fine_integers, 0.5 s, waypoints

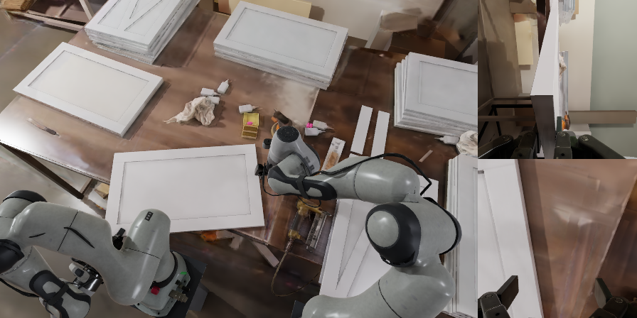R 477 35 85, 1 3 -100, 30 -95 -2, 88. L 66 535 7, 100 -10 0, 0 0 100, 17. Camera -43 -15 1203, 44 17 -88, 36 -93 0
47734,3474,8453,-30802,-4767,-155,8780,6599,53538,726,12589,11364,11369,1689

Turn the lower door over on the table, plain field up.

61894,-13296,9225,-30833,-507,-7298,8780,6614,53503,727,12561,11386,11338,20
